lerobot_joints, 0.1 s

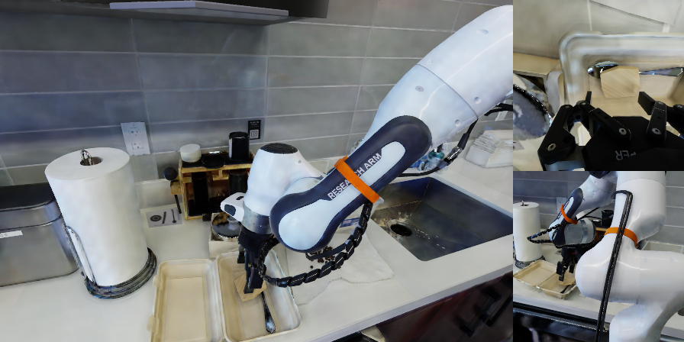R joints -3 38 26 -111 -17 153 -37, 597 266 38, 8 17 -98, -93 38 -1, 83. Camera 246 501 550, 71 -53 -46, -58 -81 3
{"j1.pos": -3.1, "j2.pos": 37.5, "j3.pos": 25.6, "j4.pos": -110.5, "j5.pos": -16.8, "j6.pos": 152.8, "j7.pos": -37.0, "grip.pos": 95}

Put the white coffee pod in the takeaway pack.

{"j1.pos": -8.8, "j2.pos": 28.4, "j3.pos": 30.3, "j4.pos": -114.3, "j5.pos": -12.2, "j6.pos": 146.7, "j7.pos": -39.1, "grip.pos": 72}
